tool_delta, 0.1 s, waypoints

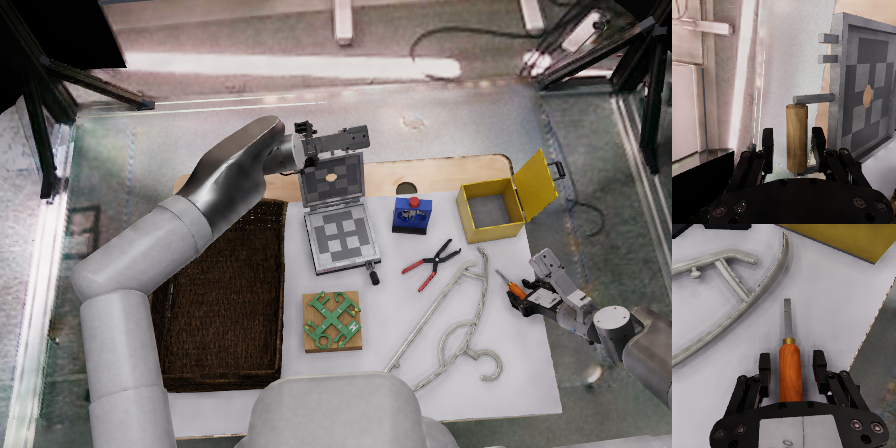R 362 1212 386, -39 74 55, 81 -1 58, 36. L -66 1036 642, 20 79 58, 18 56 -81, 31. Camera 1238, -2 91 41, 100 2 0

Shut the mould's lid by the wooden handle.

R492500502500527501501 L500503505499500500499
